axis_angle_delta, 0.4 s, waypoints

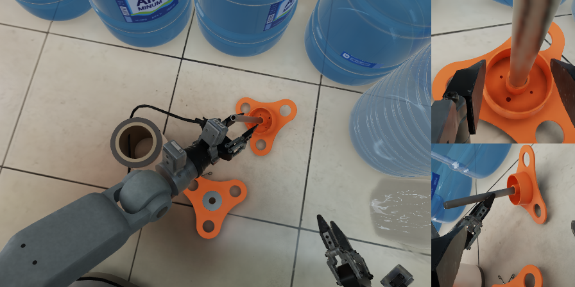R 341 -187 209, 70 57 -42, 6 -64 -76, 74. L 493 26 104, 84 -42 -35, -34 -90 26, 46. Camera 290 28 772, 18 7 -98, 41 -91 1

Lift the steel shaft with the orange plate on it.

right position: 0.0 0.0 0.0; rotation: -0.96 0.17 -0.21 0.1; gripper: 7.4
left position: 1.1 -0.8 -0.5; rotation: -0.03 -1.00 -0.02 0.7; gripper: 4.2
